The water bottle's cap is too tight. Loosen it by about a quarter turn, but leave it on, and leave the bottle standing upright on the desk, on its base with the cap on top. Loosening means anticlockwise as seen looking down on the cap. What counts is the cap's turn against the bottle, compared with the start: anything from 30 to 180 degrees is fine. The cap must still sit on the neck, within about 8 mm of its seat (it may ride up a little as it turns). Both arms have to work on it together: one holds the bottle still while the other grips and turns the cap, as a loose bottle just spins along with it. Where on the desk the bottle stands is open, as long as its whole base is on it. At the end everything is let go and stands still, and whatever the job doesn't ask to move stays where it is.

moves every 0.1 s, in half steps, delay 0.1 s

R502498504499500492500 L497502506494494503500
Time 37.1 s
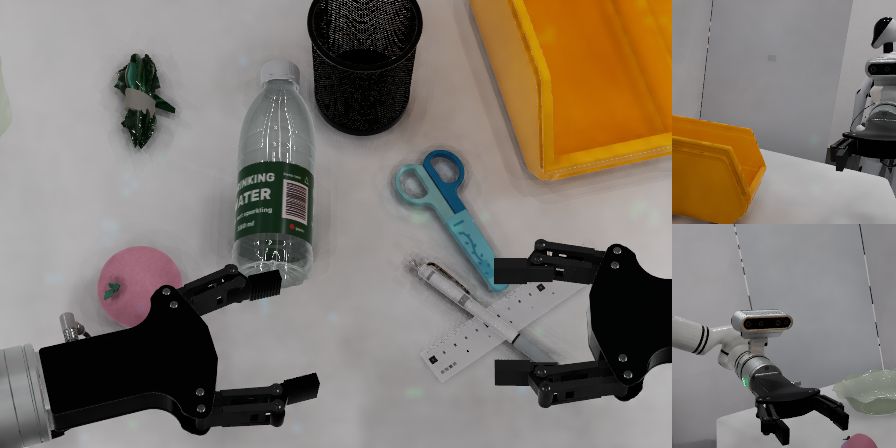C565 R522648303401513506508516598063e581611259 L493654303594519528531484406062e438612240

R501498506500500482500 L497506512487490509500
R499496506501498472500 L497512516483482512500
R499494508499498466500 L496514522478478516500
R499492510501498462500e494506481 L496514522476476518500e519510451
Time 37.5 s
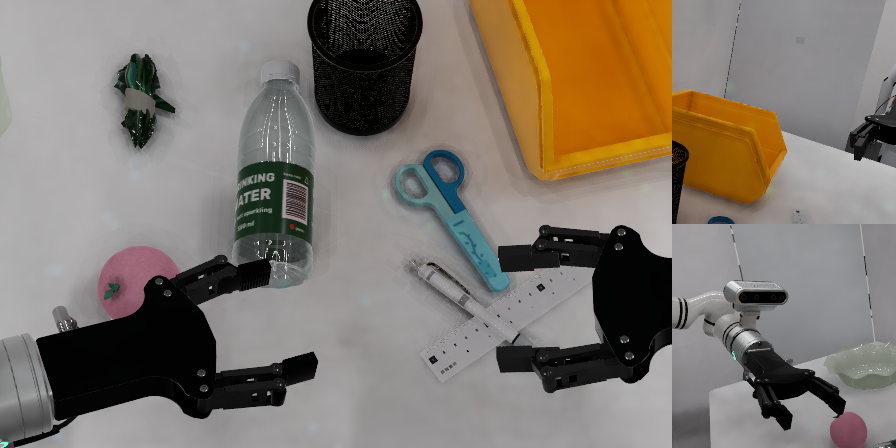C565 R523648305405529506511516598063e577613257 L491655306589529535542477412062e441614235

R499492508499496462500e507502489 L496512524476476518500e506506456
R505492511501498462495 L490512523476476518500
R507492515501498462495 L488514525476478518500
R503490510499496462500 L492514523476478518500
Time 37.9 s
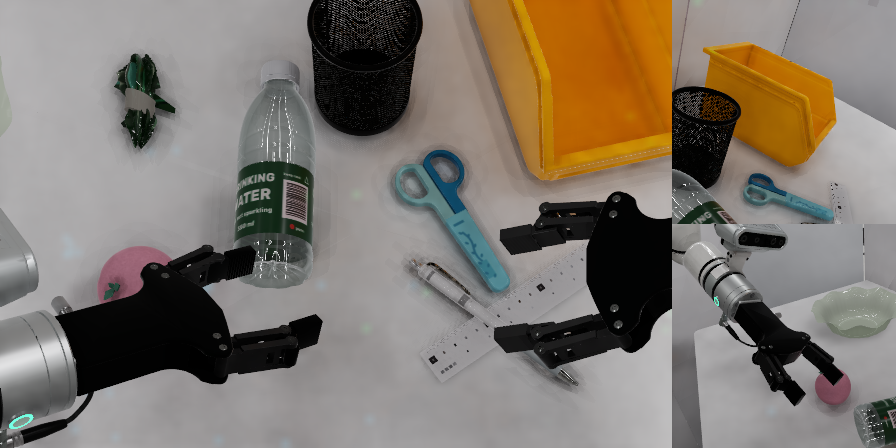C565 R524646307416555504514514598060e577613256 L490658311578547542559467427062e444616228

R503490510501496462500e522488528 L492512525478478520500e490498495
R503488510501496462500e529484535 L494510526478478520500e480496504
R507490511502498460500 L484514525478478520500
R507488511504496460500 L485512527478478520500
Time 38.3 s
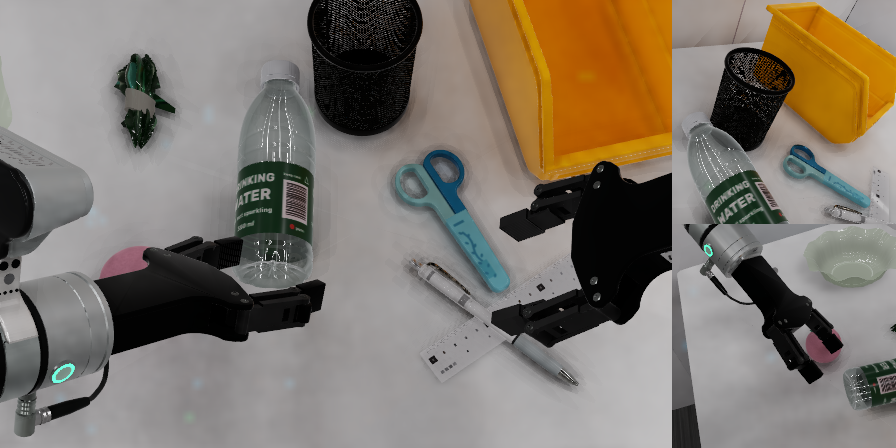C565 R524644308435576502516511598058e579610263 L489661316563564544575463445062e444615229

R503486508501496462500e506464563 L494510526476478520500
R503486508501496462495e506456569 L498508526478480518500e481488554
R507484511504496460495 L498508526478480518500e474482564
R507484511502496460500 L483510527478480522500
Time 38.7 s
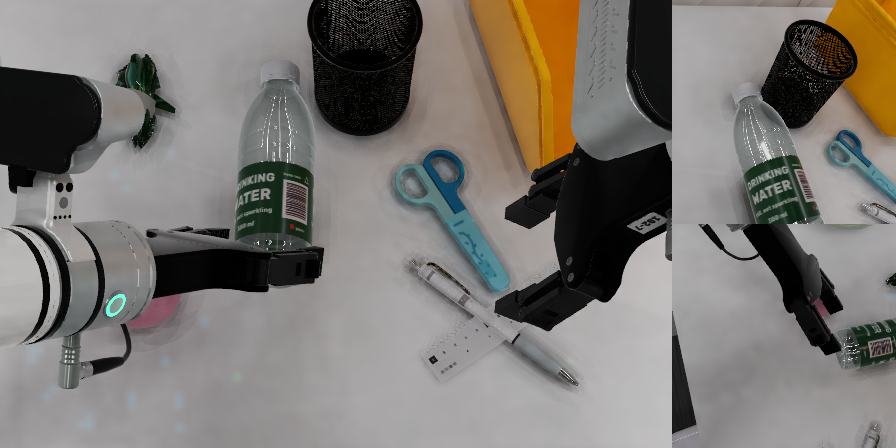C565 R525642309458591501518507598055e578603276 L488663321547579540587464467062e444614238

R503484506499496464500 L488508525478482520500
R499488506500498478500e494456544 L497502516487490511500e489478551
R500490504502498482500e505458537 L501502512489492509500e480476544
R507490507502498480500 L489506513487490511500
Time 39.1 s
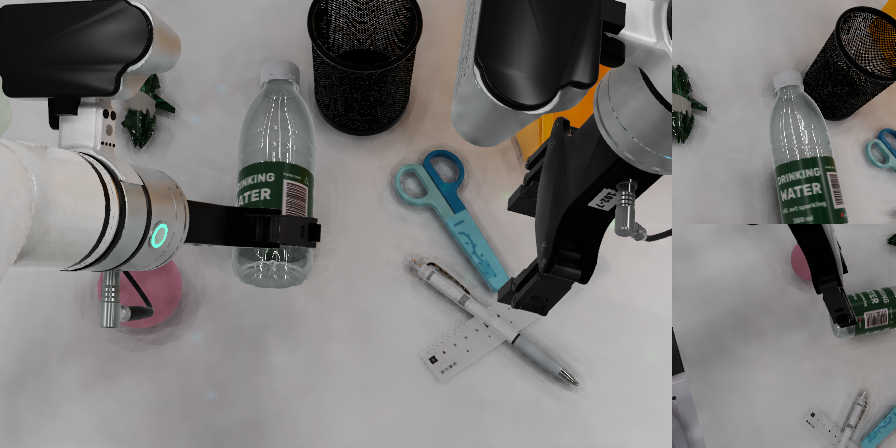C565 R525640310477597500517504598054e573595285 L486665325535587534593470481062e443610249

R502490504502496482500 L493500515491492509500
R502492502500498482500 L495502514491490509500
R500496500499500488500e502466522 L497502508493494505500e483476531
R498494500501498490500e506462525 L501500508493496505500e481472534
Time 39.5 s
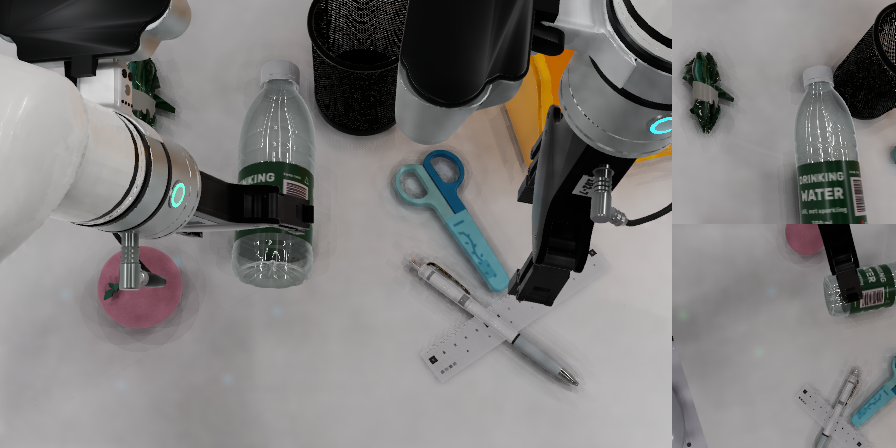C565 R526639310491600500517502599054e569588291 L485666327526592528597475491062e443606258

R503490506501498486500 L489502513491492507500
R500492504501500486500 L495500512493494507500
R500496502501500494500 L500500504496496504500
Re507488507 Le493492507
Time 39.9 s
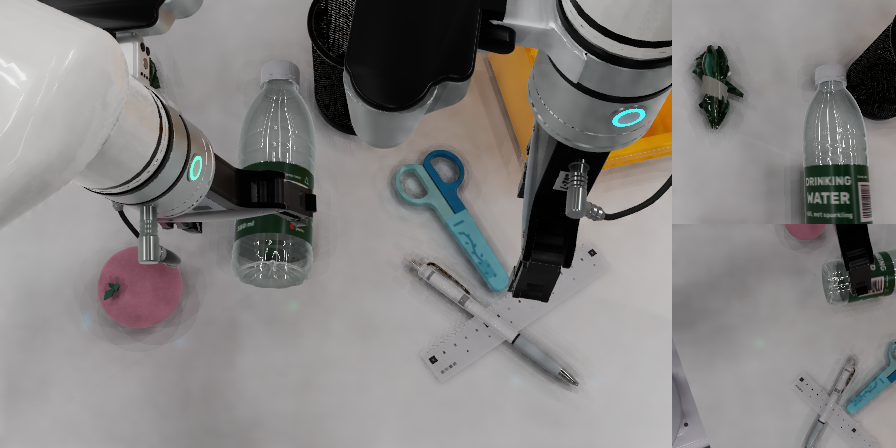C565 R526638311499600500517500599054e568583294 L484667328522595524598479497062e442601263

Re509488507 Le491494505
L498498504
hold
hold
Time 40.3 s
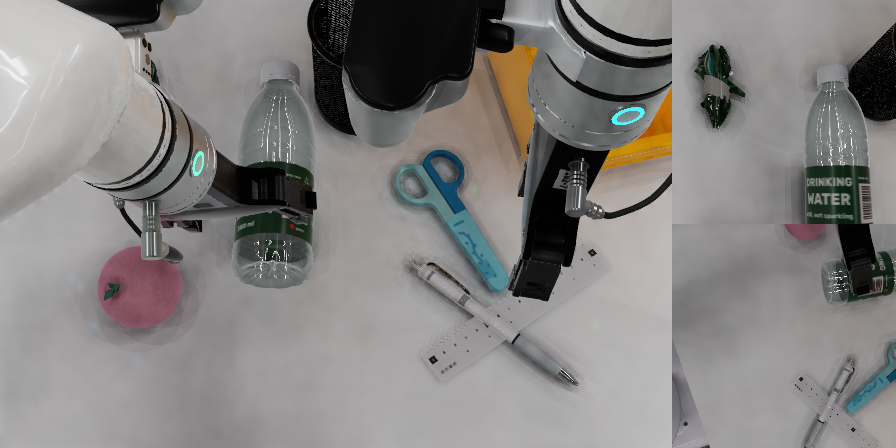C565 R526638311499600500517500599054e569581295 L484667329521595524598479498062e442600264

hold
hold
hold
hold
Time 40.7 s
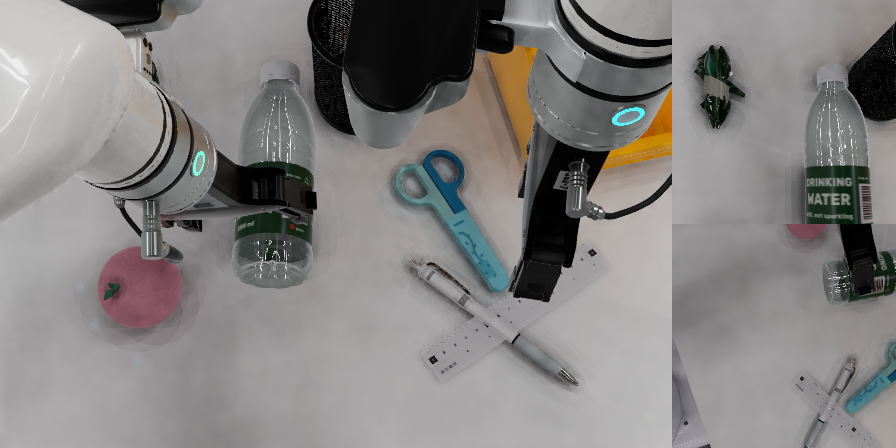C565 R526638311500600500516500599054e569581295 L484667329521595524598479498062e442600265

L503510514
L506520527
L513532537498502500500
L518540540e523472534
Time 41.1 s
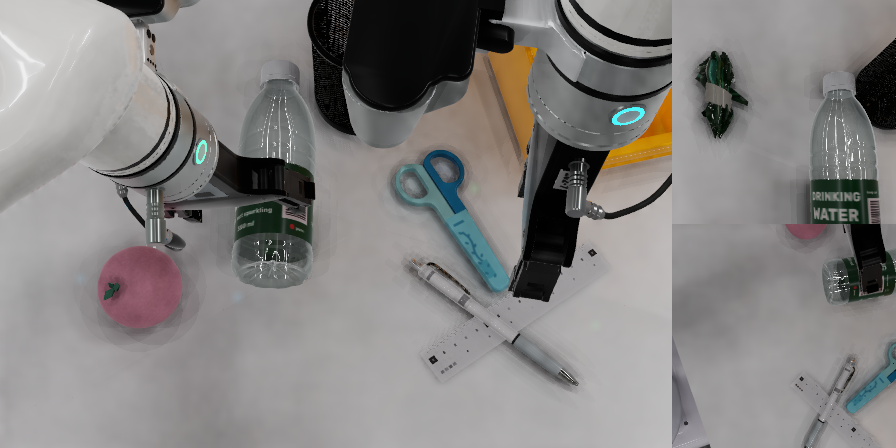C565 R526638311499600500517500599054e569581295 L484670332520595523598480498062e443599267

L517528530
L510522521500500500500
L509526515
L513526509498500498500
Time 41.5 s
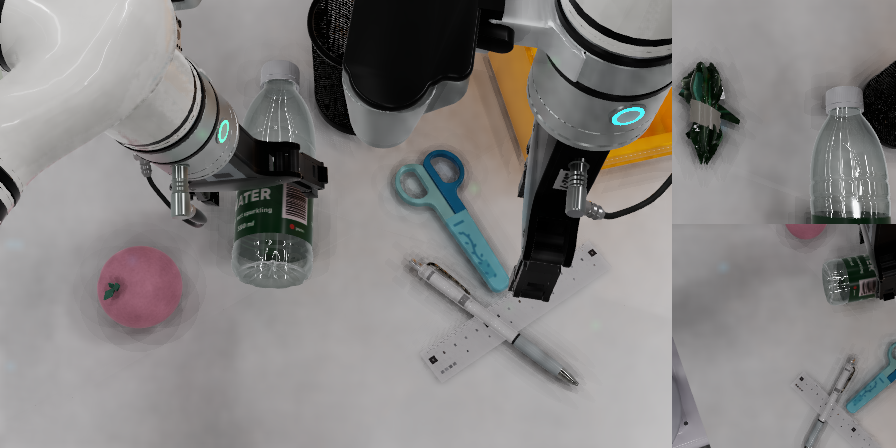C565 R526638311499600500517500599054e569581295 L486677338520595522598480498062e447595271

L513520507
L510516505
L510516503e507486513
L508514501498500500500e507484513
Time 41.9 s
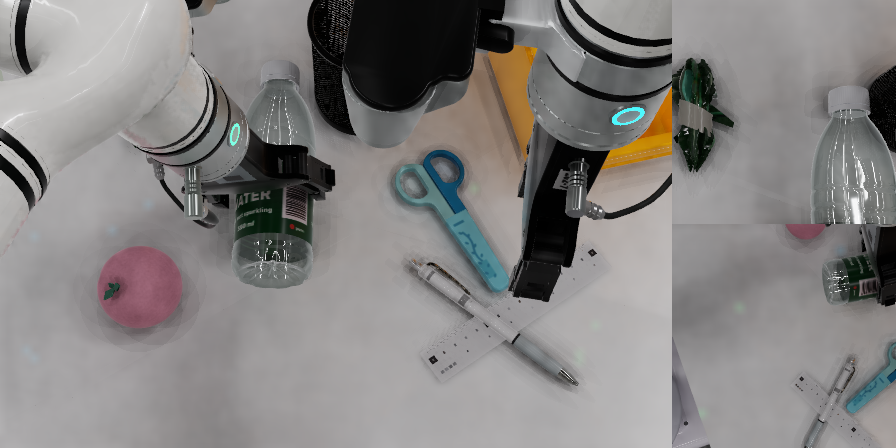C565 R526638311499600500517500599054e569581295 L488681339521595521598479498062e450593273

L502506504
L502506504
L506510503
L506512501
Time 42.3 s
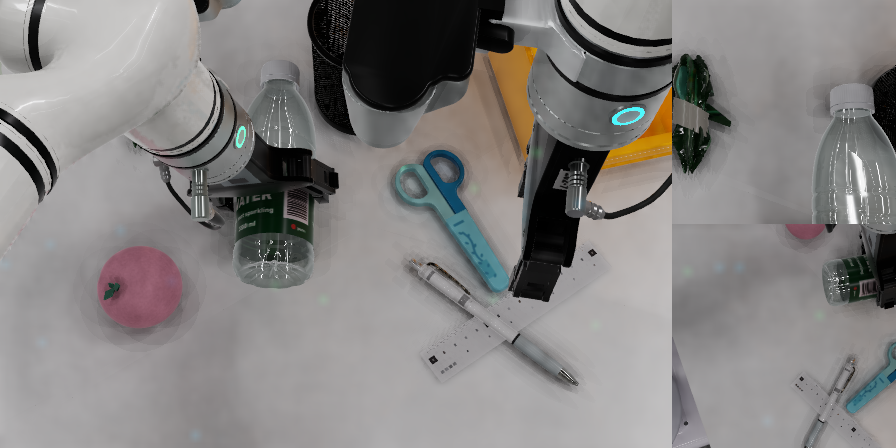C565 R526637311499600500517500599054e569581295 L488683340521596521598479499062e451591275

L506508501498502500469
L504502500498500500469
L502500498500500500473
L502500498500500500473
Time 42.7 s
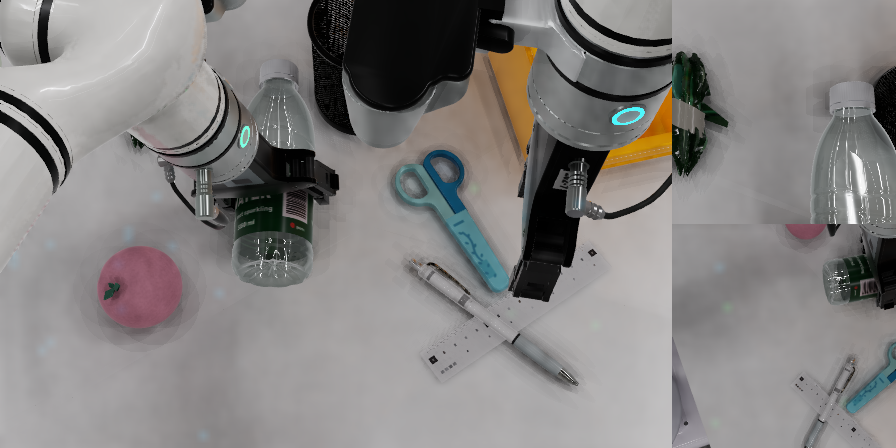C565 R526637311499600500517500599054e569581295 L488684340521596520598479499059e453590276

L504500498500500500473
hold
hold
hold
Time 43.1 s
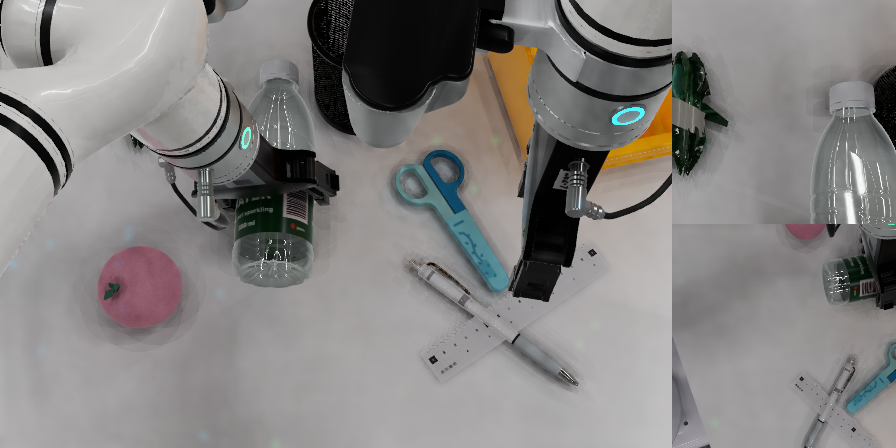C565 R526637311499600500517500599054e569581295 L488684340520596520598479499059e453591275

hold
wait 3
L500486482
L497472464
L491480445
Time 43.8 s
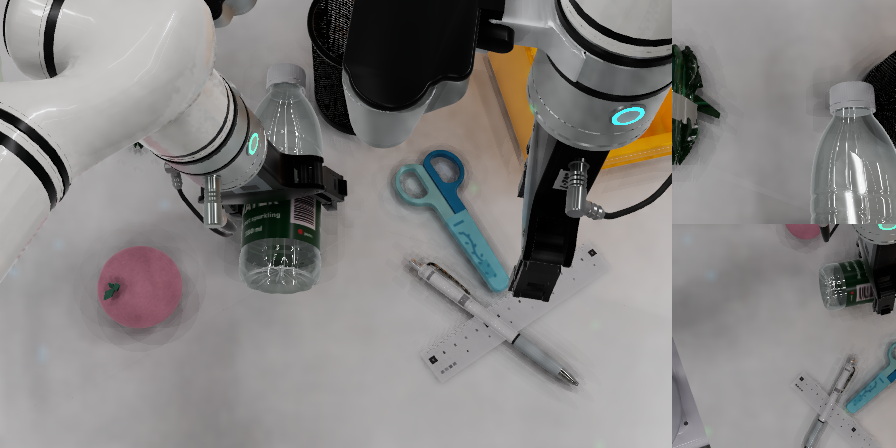C565 R526637311499600500517500599054e569581295 L490682337521596520598479498059e451593273

L486492434
L490496431
L491498463e466508481
L491506471e469502485
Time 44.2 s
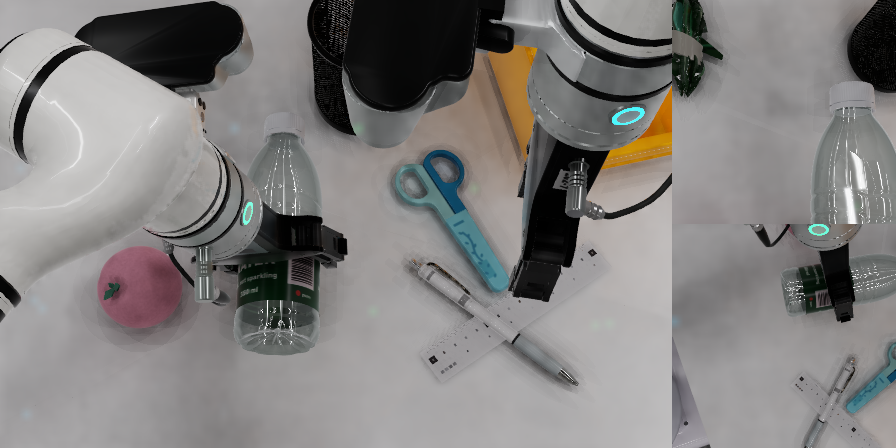C565 R526637311499600500517500599054e569581295 L489680325521596520598479498059e442600265

L493504471
L497508466
L495508471
L496506478
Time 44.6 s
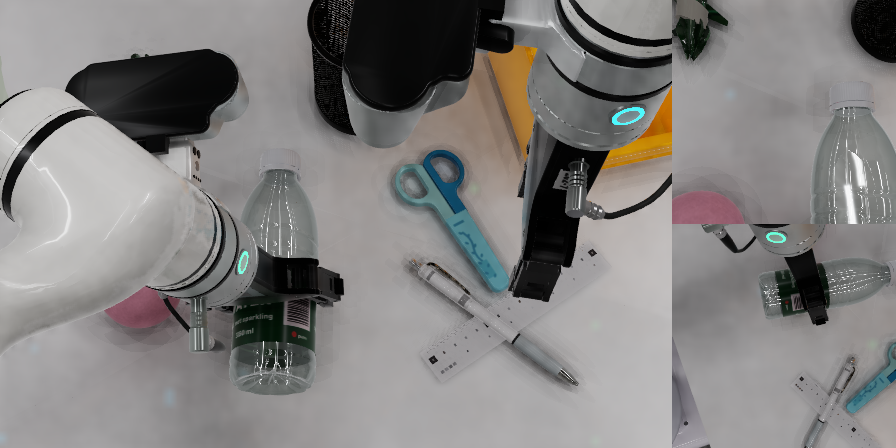C565 R526637311499600500517500599054e569581295 L489681318521596520598479498059e438602261

L498504482e481498492
L499502492e482492502
L496504498
L498504500
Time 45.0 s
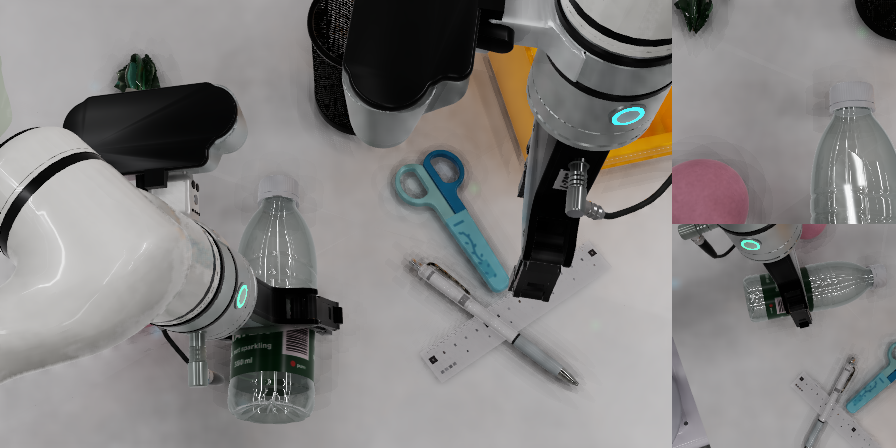C565 R526637311499600500517500599054e569581295 L489682314520596520598479499059e435602259

L499508494
L500508496
L501508494
L502504498e490494503
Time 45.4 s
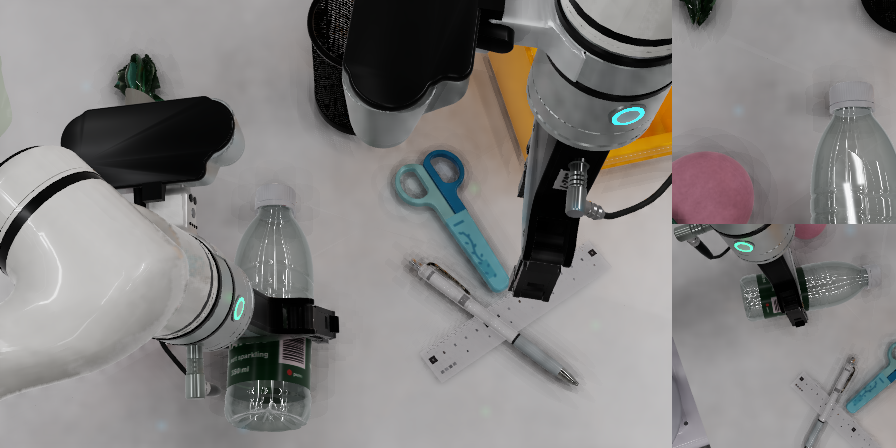C565 R526637311499600500517500599054e569581295 L488684313520596520598480499059e435603258

Le489492505
hold
hold
hold
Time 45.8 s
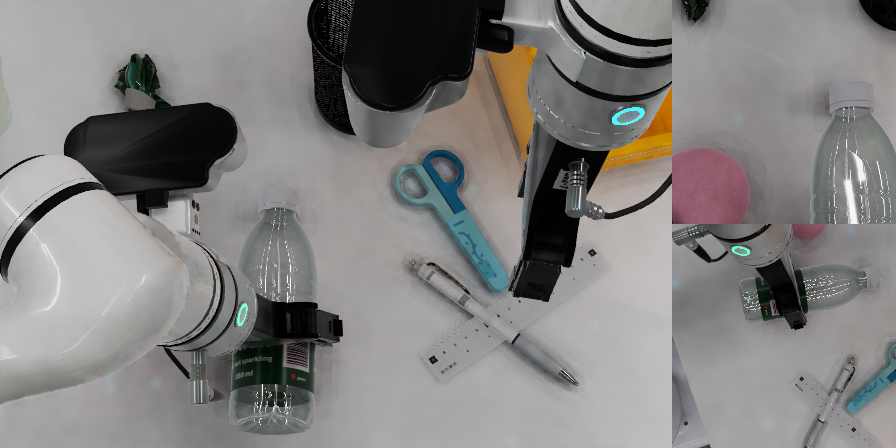C565 R526637311499600500517500599054e569581295 L489684313521596520598479498059e434602258

L498500502500500500514
hold
hold
hold
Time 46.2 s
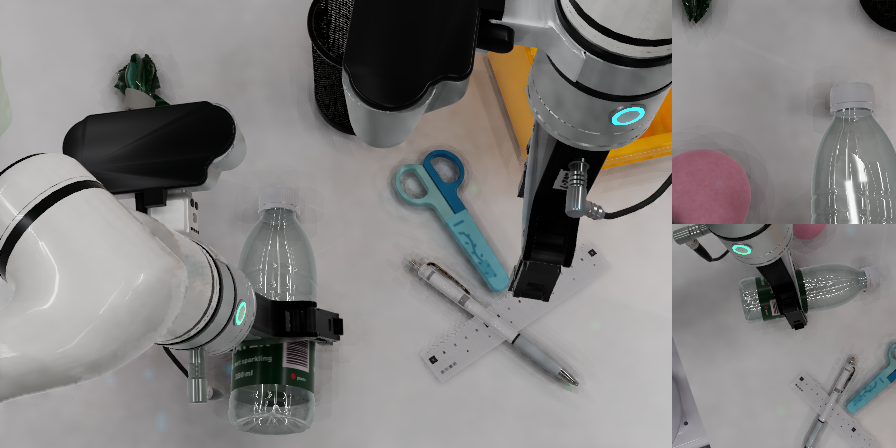C565 R526637311499600500517500599054e569581295 L488684313521596520598479498061e434602259

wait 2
L500502498486504501500
L500502496470506499500
L502496496464506501500
L505496494464508501500
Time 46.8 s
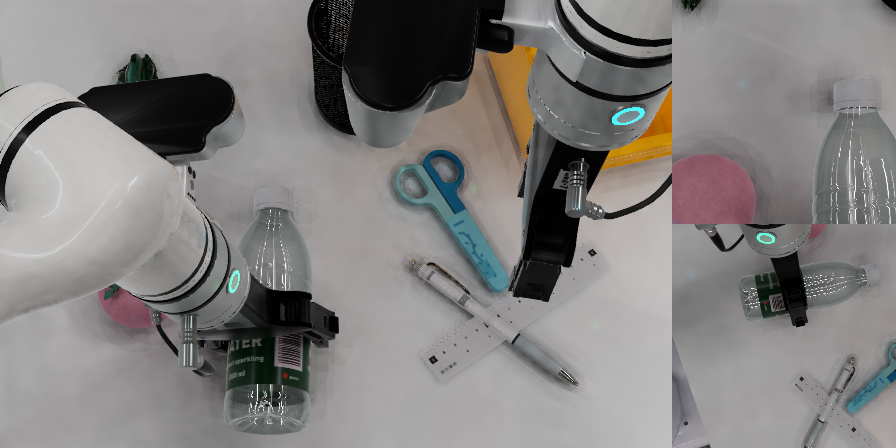C565 R526637311499600500517500599053e569581295 L487685313521598506598479498061e438598266

L508496497470508499500
L510496497478504500500
L510496497488502501469
L511498495496500500469
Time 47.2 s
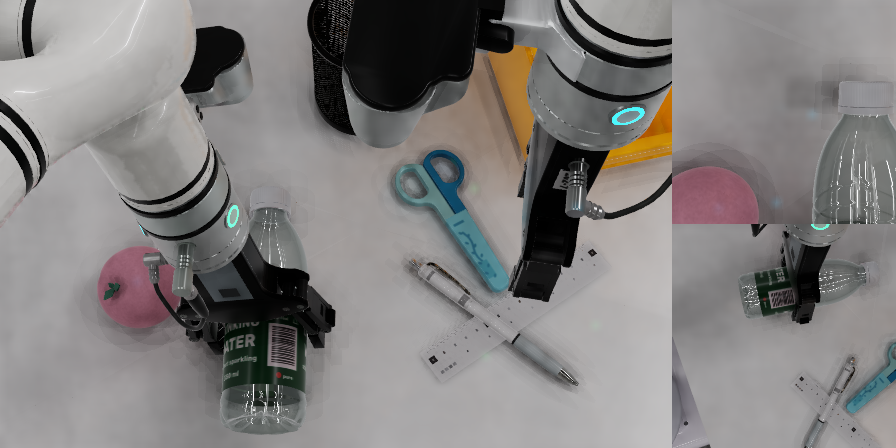C565 R526637311499600500517500599053e569581295 L487685312520597488598479498061e449589276

L507498495498500498472
L502500496500502498472
L502500496500500500472
hold
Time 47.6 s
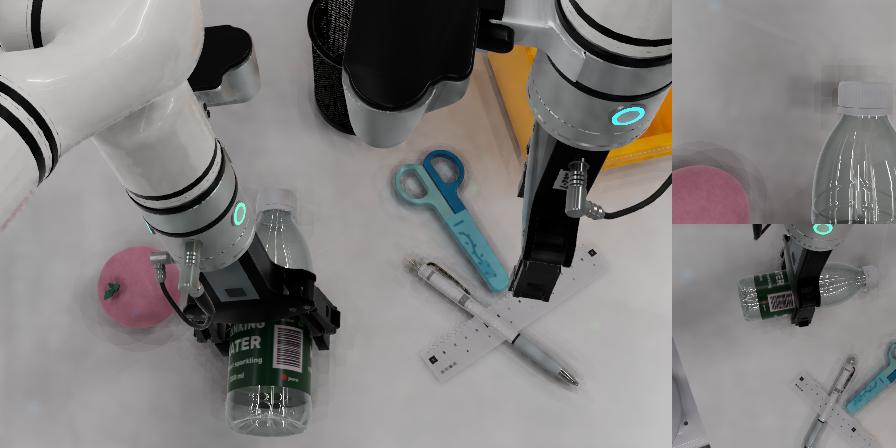C565 R526637311499600500517500599053e569581295 L488684312521597486598479498059e451588277

hold
hold
hold
R496496498 L500488498508502497490
R490494497 L500478496514504495490
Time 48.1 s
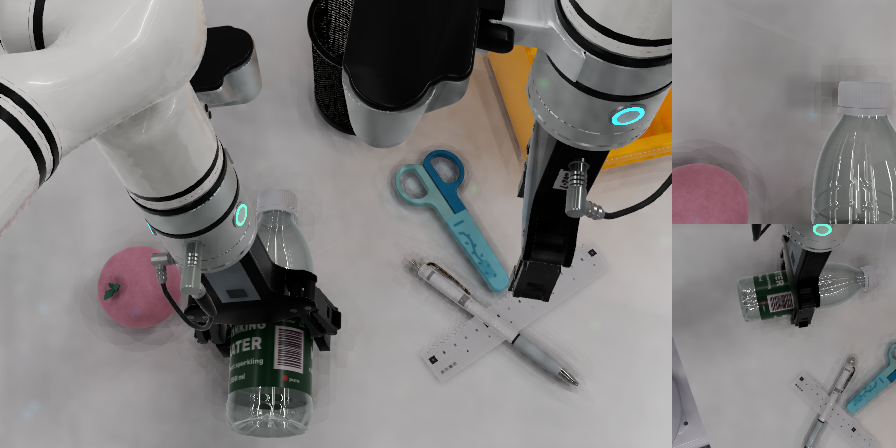C565 R526637311499600500517500599053e569581295 L489684312521597487598479498059e449589276

R482490496 L493470493525506494490
R478488496e495466516 L489464493533506493490
R474488494e498460518 L491464489533508491490
R478488500 L489468493533508493490
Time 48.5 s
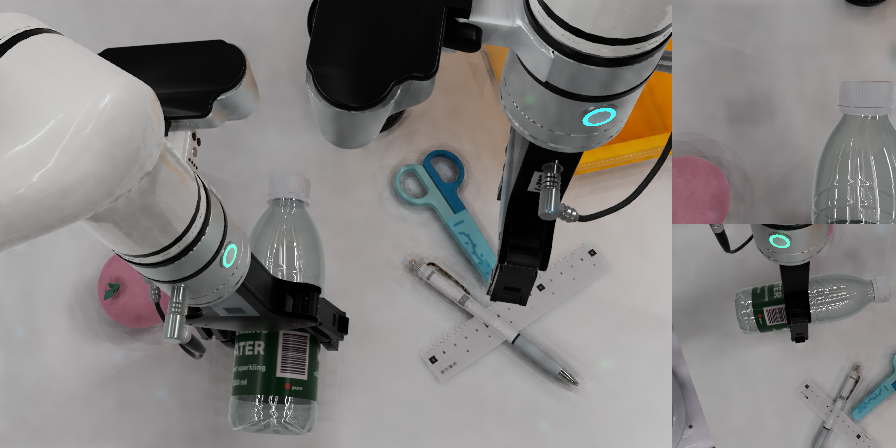C565 R523636310500600499517501599053e567578297 L490677310526597504596475488059e434596266

R476490498 L494470495535506491490
R474492494 L496472496535506489490
R472494493e487470509 L496476496535506489490
R472496493e489466511 L496478498535506491490
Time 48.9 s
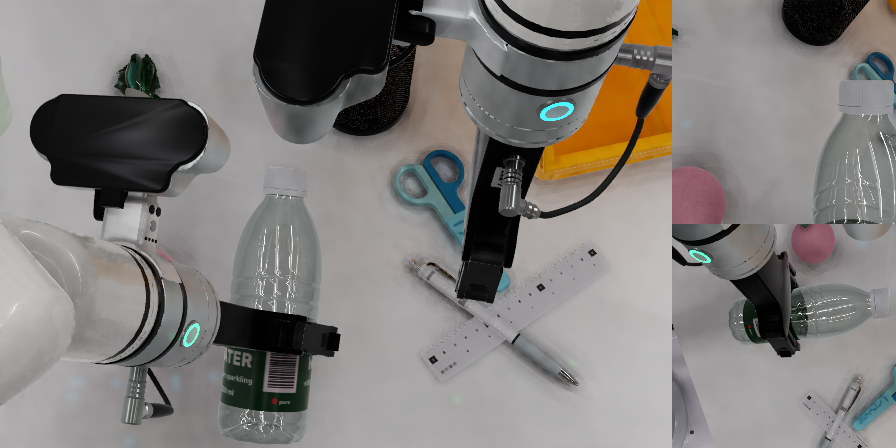C565 R518634309500600500517500599053e564574298 L489671308533591526593473475059e423600251

R476494498 L496482498535506491490
R474496494 L498482498535508489490
R473498491 L498486496533508489490
R473498491e480480502 L498488498535506489490
